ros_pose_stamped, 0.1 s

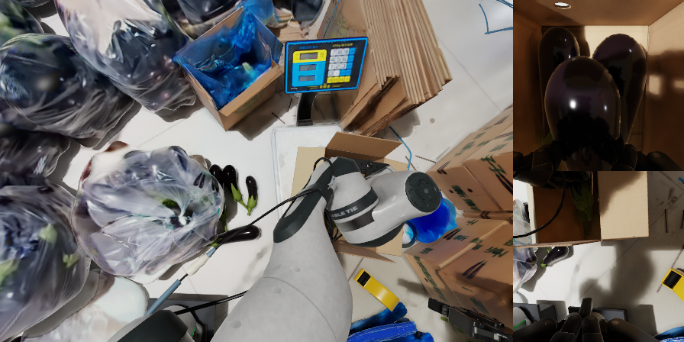R 214 -441 431, 10 49 -87, -19 -85 -50, 0. L 448 -319 223, 0 0 -100, -13 -99 0, 53. Camera 419 -36 927, 15 0 -99, 4 -100 1
right_pose: {position: {x: 0.2138, y: -0.4405, z: 0.4307}, orientation: {x: -0.960, y: 0.105, z: -0.025, w: 0.258}}
right_gripper: {position: 0.0000}
left_pose: {position: {x: 0.4476, y: -0.3189, z: 0.2234}, orientation: {x: 0.998, y: -0.064, z: 0.000, w: 0.000}}
left_gripper: {position: 0.0532}

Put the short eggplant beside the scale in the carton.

right_pose: {position: {x: 0.2139, y: -0.4406, z: 0.4306}, orientation: {x: -0.960, y: 0.105, z: -0.026, w: 0.257}}
right_gripper: {position: 0.0003}
left_pose: {position: {x: 0.4487, y: -0.3189, z: 0.2058}, orientation: {x: 0.998, y: -0.064, z: 0.002, w: 0.000}}
left_gripper: {position: 0.0146}
